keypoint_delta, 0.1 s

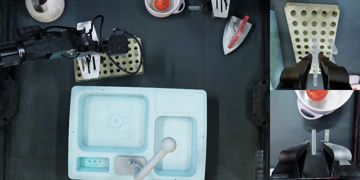R 209 834 308, -34 94 1, 1 -1 100, 24. L -109 795 134, 20 98 3, -12 0 99, 8. Camera 875, 0 100 4, 100 0 0

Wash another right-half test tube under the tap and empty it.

R494513499502501495502502504 L496505500508498491506497508
